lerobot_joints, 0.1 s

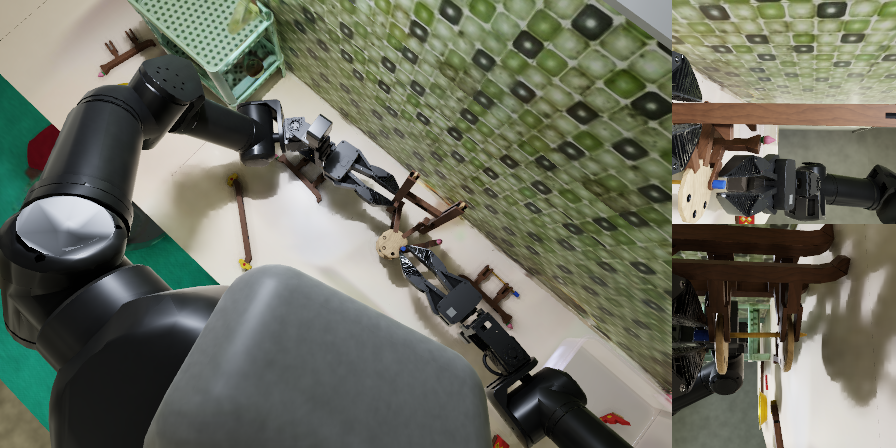R joints 100 -127 -37 -100 131 43 -6, 298 -35 119, 12 96 -27, -99 13 0, 15. L joints 132 132 73 -70 66 -56 -41, 368 57 118, 13 -99 0, -99 -13 0, 16. Camera 160 37 851, 11 10 -99, 67 -74 0
{"right_j1.pos": 99.8, "right_j2.pos": -126.7, "right_j3.pos": -36.6, "right_j4.pos": -100.5, "right_j5.pos": 130.8, "right_j6.pos": 43.1, "right_j7.pos": -5.5, "right_grip.pos": 16, "left_j1.pos": 132.3, "left_j2.pos": 132.5, "left_j3.pos": 73.3, "left_j4.pos": -69.8, "left_j5.pos": 65.6, "left_j6.pos": -56.0, "left_j7.pos": -40.5, "left_grip.pos": 17}

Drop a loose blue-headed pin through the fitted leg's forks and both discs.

{"right_j1.pos": 99.8, "right_j2.pos": -126.5, "right_j3.pos": -36.6, "right_j4.pos": -100.4, "right_j5.pos": 130.8, "right_j6.pos": 43.3, "right_j7.pos": -5.6, "right_grip.pos": 25, "left_j1.pos": 132.4, "left_j2.pos": 132.4, "left_j3.pos": 73.2, "left_j4.pos": -69.7, "left_j5.pos": 65.5, "left_j6.pos": -55.8, "left_j7.pos": -40.5, "left_grip.pos": 0}
